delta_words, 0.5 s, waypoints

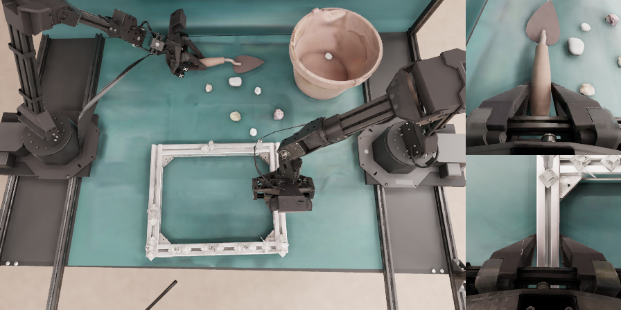R 135 873 133, 1 85 -52, -100 0 -2, 30. L -79 876 584, 85 52 -6, 8 -25 -97, 25. Camera 895, 1 95 31, 100 -1 0

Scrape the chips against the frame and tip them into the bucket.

R right 0 tipaway 0 close 30 L right 31 up 36 near 1 tipaway 8 cw 10 tipleft 11 close 25
